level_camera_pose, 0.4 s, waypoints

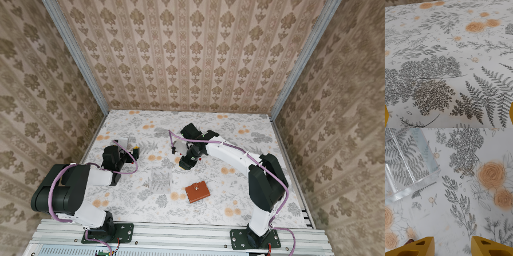R -28 719 398, -40 91 9, 39 8 92, 28. L -345 764 510, -4 41 91, 99 11 0, 93. Camera 837, 1 76 65, 100 -1 0
R493680350460591509539508592028 L414691377496541591599511500093

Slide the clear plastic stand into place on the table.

R468684337474592471501530595028
